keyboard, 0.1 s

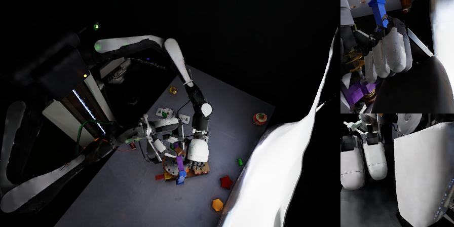R 30 694 228, 48 69 -54, -76 1 -66, 20, tips 9 93 77, 10 47 81, 20 75 15, 38 74 5, 55 71 -2. L 31 808 225, -84 51 -20, 23 -2 -97, 14, tips 23 -90 73, 22 -49 74, 18 -72 14, 37 -71 3, 52 -70 -7. Camera 951, 0 87 49, 100 0 0

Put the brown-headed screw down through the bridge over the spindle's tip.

R> x20 L> x14
